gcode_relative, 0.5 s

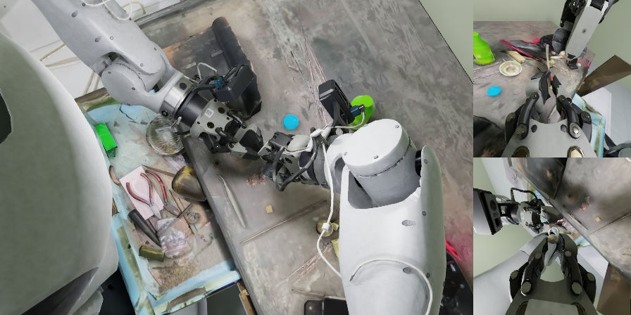R 336 -34 193, -30 55 -78, 28 -73 -63, 19. L 330 -6 140, 46 -87 -20, -79 -50 36, 2. Camera 174 -215 941, 15 26 -95, 87 -50 0

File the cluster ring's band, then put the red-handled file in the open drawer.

T1 G91 G1 X0.0 Y0.0 Z0.0 A0.0 B0.0 C0.0 S0.0
T2 G91 G1 X5.7 Y-0.7 Z8.4 A0.0 B0.0 C0.0 S0.0
